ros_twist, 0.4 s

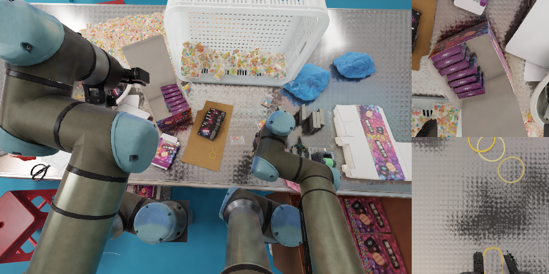R 272 -160 62, 1 0 -100, -100 8 0, 19. L 372 269 417, 46 1 -89, -2 100 0, 88. Camera 34 38 852, 37 2 -93, 1 -100 -2

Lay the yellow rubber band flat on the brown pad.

right_twist: {linear: {x: 0.028, y: 0.113, z: 0.000}, angular: {x: 0.00, y: 0.00, z: 0.06}}
right_gripper: {position: 0.019}
left_twist: {linear: {x: 0.000, y: 0.000, z: 0.000}, angular: {x: 0.00, y: 0.00, z: 0.00}}
left_gripper: {position: 0.088}
